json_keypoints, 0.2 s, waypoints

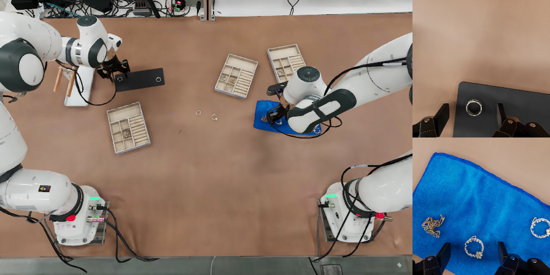R 350 -310 16, -1 0 -100, 29 -96 0, 68. L 590 443 17, 0 1 -100, 30 -95 -1, 68. Camera -113 14 1035, 35 1 -93, -1 -100 -1
{"right": {"points": [350.7, -309.8, 135.6, 337.2, -267.9, 15.6, 362.8, -352.2, 15.6]}, "left": {"points": [590.3, 441.7, 136.7, 602.8, 400.7, 16.3, 576.6, 484.5, 17.1]}}

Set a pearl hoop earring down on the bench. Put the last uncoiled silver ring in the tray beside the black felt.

{"right": {"points": [350.3, -309.8, 135.5, 337.2, -269.9, 15.5, 361.5, -350.3, 15.6]}, "left": {"points": [590.3, 441.6, 136.7, 602.2, 402.3, 16.3, 577.1, 482.8, 17.0]}}
